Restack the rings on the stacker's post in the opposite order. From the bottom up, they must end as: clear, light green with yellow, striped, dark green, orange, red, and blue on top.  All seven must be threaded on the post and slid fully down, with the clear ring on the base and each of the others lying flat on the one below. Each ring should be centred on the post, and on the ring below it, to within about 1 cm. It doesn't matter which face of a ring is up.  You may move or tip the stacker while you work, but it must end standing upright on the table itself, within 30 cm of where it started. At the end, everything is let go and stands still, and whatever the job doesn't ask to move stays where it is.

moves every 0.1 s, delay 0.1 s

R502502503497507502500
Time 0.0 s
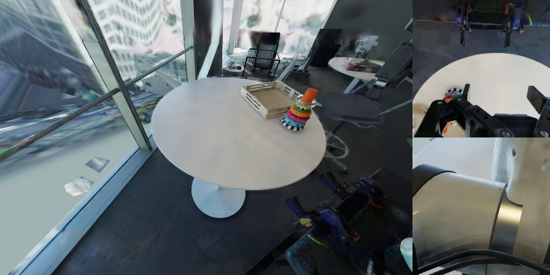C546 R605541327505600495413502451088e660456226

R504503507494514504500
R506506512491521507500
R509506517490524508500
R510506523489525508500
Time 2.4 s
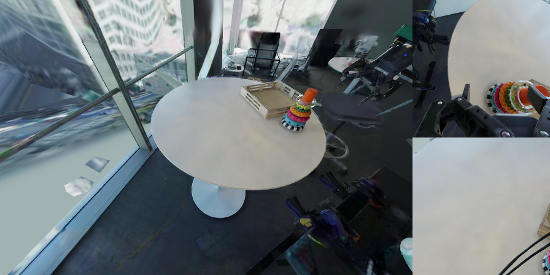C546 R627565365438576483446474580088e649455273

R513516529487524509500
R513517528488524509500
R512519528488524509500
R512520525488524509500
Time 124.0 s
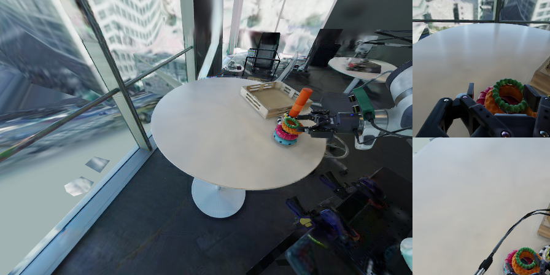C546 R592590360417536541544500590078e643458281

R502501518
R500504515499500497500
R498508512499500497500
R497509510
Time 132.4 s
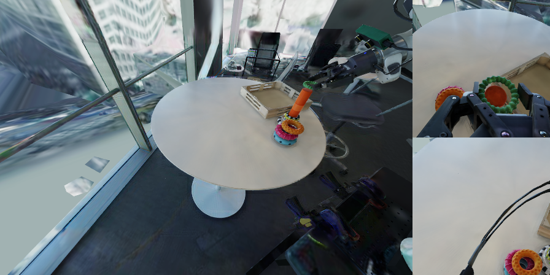C546 R606562388422559519522498598064e646456277

R493501501498497503490
R493500499498497503490
R493500498498497503490
R493500498498497503490
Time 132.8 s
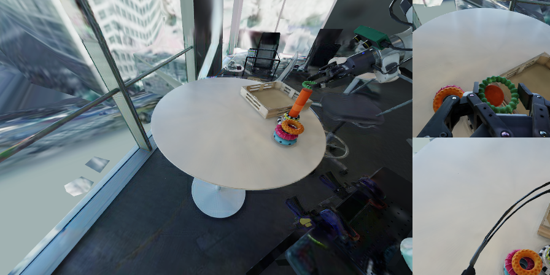C546 R607563389422560518522498598064e646457278

R493500498498498504490
R493500498498498504490
R493500498498498504490
R493500498498498504490
R493500498498498504490
R494500500498498503490
R496500502
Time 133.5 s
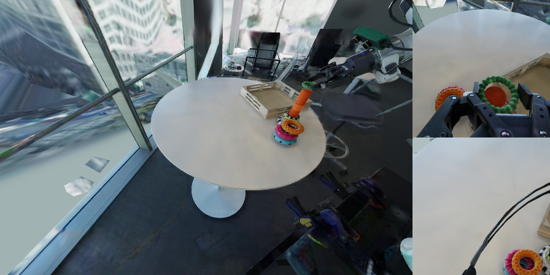C546 R606563388421559517520500598064e646457279

R497499502
R498499502
R498498501
R498498501
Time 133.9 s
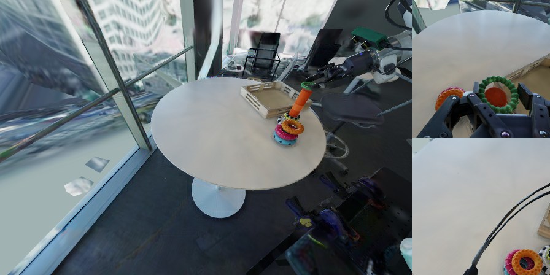C546 R605563388420558515519501598064e646457280

R498498500
R498499500
R498499500
hold
R499499500
R499499500
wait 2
R499503500
R499507499
R499512499
R499515499
R499517500
R499518501
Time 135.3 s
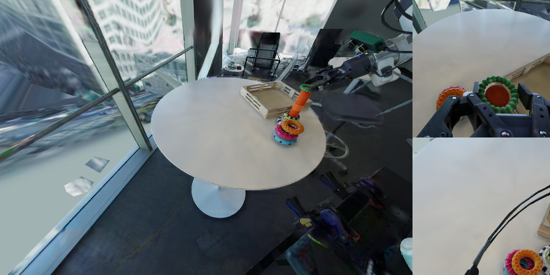C546 R605566388420558514519503598064e646458282

R499526502
R499534504503500500490
R499544505503500500490
R500549505503500499490
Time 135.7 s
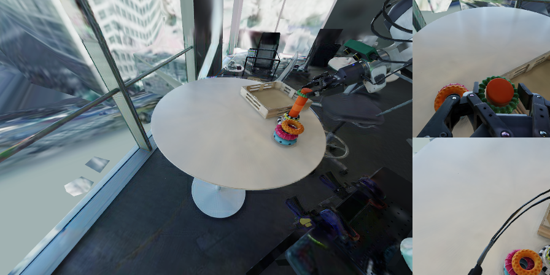C546 R605573387419557514519504598064e645460286

R500539506503500499490
R501536507503500498490
R500532507504500498490
R500529506504501498490
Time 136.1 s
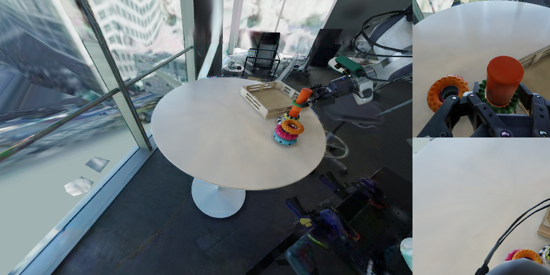C546 R605584387418556513519504598064e645464293

R500525505504501498490
R500523504504501497490
R501520504504501497490
R501518503504501497490
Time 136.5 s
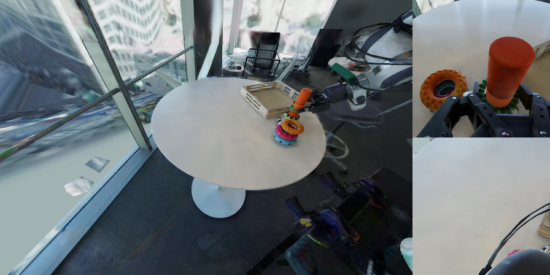C546 R605591388418556514519504598064e644467297

R500516503503500497490
R500515503503500497490
R500515503503500497490
R500515502503501497490
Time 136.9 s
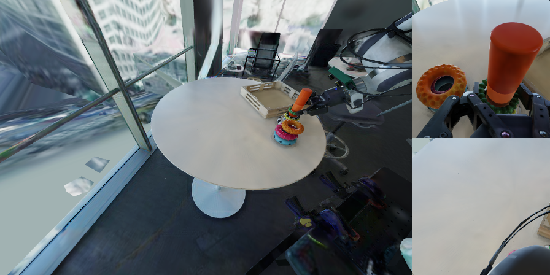C546 R605594387418556513519504598064e644468299

R500513502503501497490
R500510502504501497490
R500507503504501497490
R500506503504501497490
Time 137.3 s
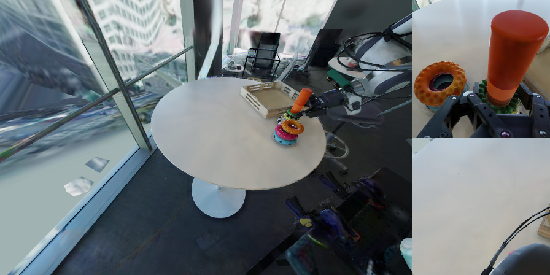C546 R605596387418556513519504598064e644469301

R500505502503501497490
R501505502503501497490
R501505502503501497490
R501505502503501497490
R501505502503501497490
R501505502503501497490
R500505501503500498490
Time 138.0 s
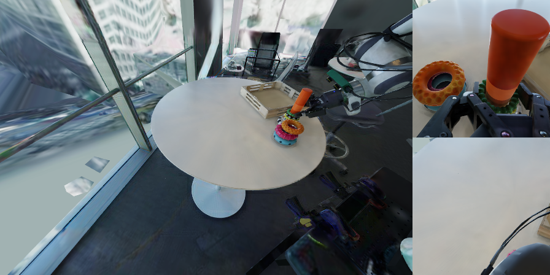C546 R605597388419557514519503598063e644469301

R500503500
R501502499
R501501499
hold
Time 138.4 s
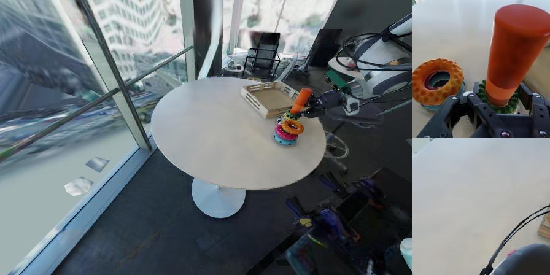C546 R605598388419557515519501598063e644469301

hold
hold
hold
hold
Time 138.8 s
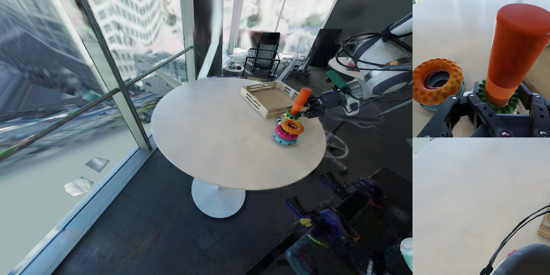C546 R605598388419557515519500598063e644469301

hold
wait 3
R500499499500500500525
R500499499500500500525
R500499499500500500524
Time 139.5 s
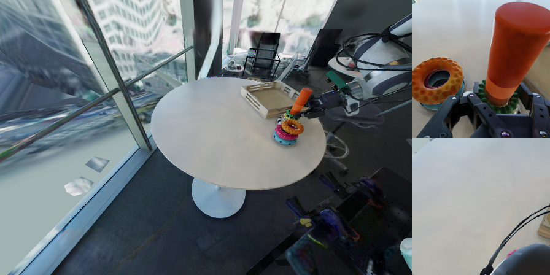C546 R605598388420557516519500598069e644469301

R500499499500500500515
R500499499500500500505
hold
hold
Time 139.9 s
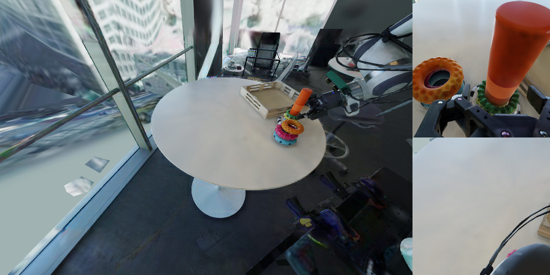C546 R605598388420557516519500598088e644469301

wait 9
R508498499
R517495497
R525493495
R530491493
R531489485499500500500
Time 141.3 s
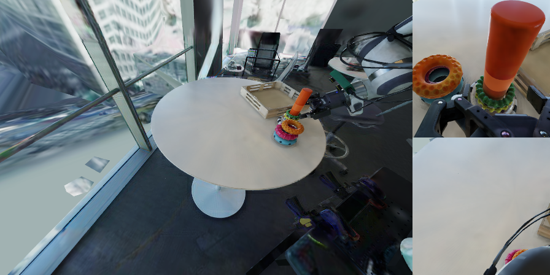C546 R609597388420558517521500598088e645468300

R529487477
R517488463499500502500
R507488453499501502500
R499490452
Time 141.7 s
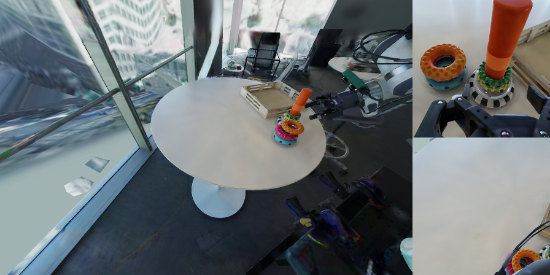C546 R617595383422559520524499597088e648466296

R492491454499502502500
R490492460500503502500
R489494465500504501500
R488496470500503500500
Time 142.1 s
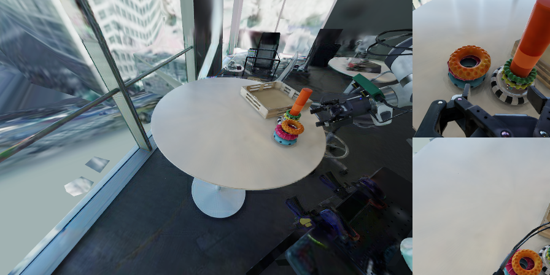C546 R616594370421557520526501597088e648461288

R490496480
R489497486
R489498491501502499500
R489500493
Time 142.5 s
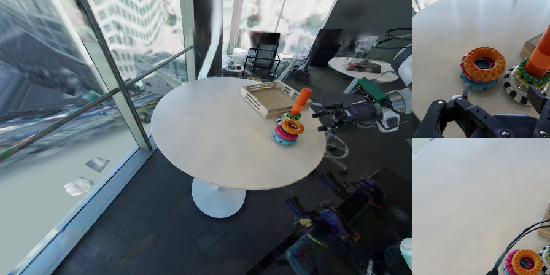C546 R614594364421557522528501596088e648458283

R489501493
R489501494500501500500
R490500495
R490500496500502500500
